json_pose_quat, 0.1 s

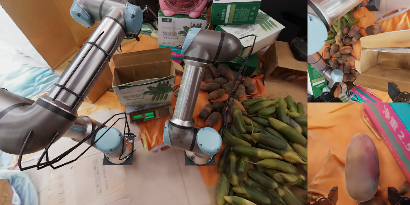R 698 -197 96, -1 27 -96, 80 -58 -17, 87. L 421 54 627, 10 -49 -87, -16 85 -50, 88. Camera -198 5 1128, 47 3 -88, 1 -100 -2
{"right": {"position": [0.698, -0.197, 0.096], "rotation": [0.126, -0.886, -0.442, -0.056], "gripper": 0.087}, "left": {"position": [0.421, 0.054, 0.627], "rotation": [0.027, -0.092, 0.962, -0.256], "gripper": 0.088}}

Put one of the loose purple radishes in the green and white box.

{"right": {"position": [0.698, -0.196, 0.092], "rotation": [0.126, -0.887, -0.442, -0.055], "gripper": 0.088}, "left": {"position": [0.421, 0.054, 0.628], "rotation": [0.029, -0.092, 0.962, -0.257]}}
